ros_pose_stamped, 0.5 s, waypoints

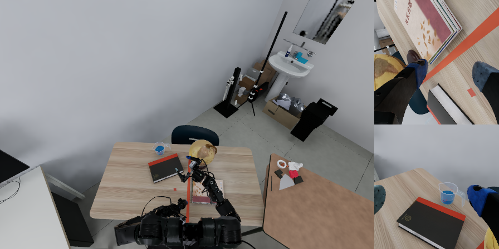R 352 42 334, 63 78 -5, 78 -63 2, 93. L 173 27 103, 39 -63 -67, -35 57 -74, 50. Camera -71 34 1253, 62 -2 -79, 1 -100 3
right_pose: {position: {x: 0.3519, y: 0.0418, z: 0.3338}, orientation: {x: -0.653, y: -0.318, z: -0.623, w: 0.290}}
right_gripper: {position: 0.0928}
left_pose: {position: {x: 0.1733, y: 0.0265, z: 0.1025}, orientation: {x: -0.247, y: 0.880, z: -0.390, w: 0.112}}
left_gripper: {position: 0.0503}

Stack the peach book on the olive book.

left_pose: {position: {x: 0.1674, y: 0.0361, z: 0.1039}, orientation: {x: -0.250, y: 0.882, z: -0.386, w: 0.108}}
left_gripper: {position: 0.0500}
